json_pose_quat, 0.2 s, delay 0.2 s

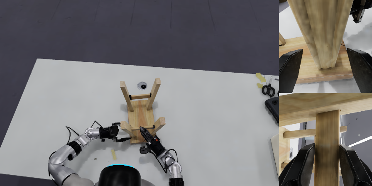R 296 -42 129, 71 69 14, -16 -3 99, 28. L 295 18 87, 19 -95 -24, -97 -15 -17, 56. Camera -30 -50 1043, 49 3 -87, 6 -100 0
{"right": {"position": [0.296, -0.042, 0.129], "rotation": [0.325, 0.230, 0.615, 0.681], "gripper": 0.028}, "left": {"position": [0.295, 0.018, 0.087], "rotation": [0.346, 0.563, -0.552, 0.508], "gripper": 0.056}}

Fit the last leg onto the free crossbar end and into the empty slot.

{"right": {"position": [0.284, -0.061, 0.129], "rotation": [0.257, 0.171, 0.635, 0.708], "gripper": 0.000}, "left": {"position": [0.288, 0.053, 0.090], "rotation": [0.343, 0.573, -0.547, 0.505]}}
